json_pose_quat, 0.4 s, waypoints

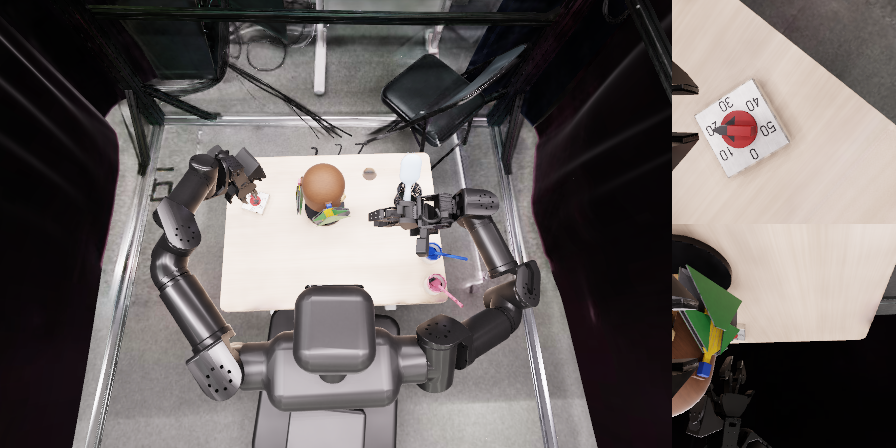R 408 -144 219, 7 90 -44, 3 44 90, 35. L 546 277 107, -4 -4 -100, 63 -77 1, 28. Camera 25 1 1270, 33 -2 -94, -4 -100 1
{"right": {"position": [0.408, -0.144, 0.219], "rotation": [0.023, 0.030, 0.847, 0.531], "gripper": 0.035}, "left": {"position": [0.546, 0.277, 0.107], "rotation": [0.013, 0.941, 0.336, -0.027], "gripper": 0.028}}

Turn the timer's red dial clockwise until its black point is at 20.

{"right": {"position": [0.388, -0.164, 0.240], "rotation": [0.024, 0.029, 0.848, 0.529], "gripper": 0.034}, "left": {"position": [0.488, 0.275, 0.163], "rotation": [0.014, 0.943, 0.332, -0.027]}}
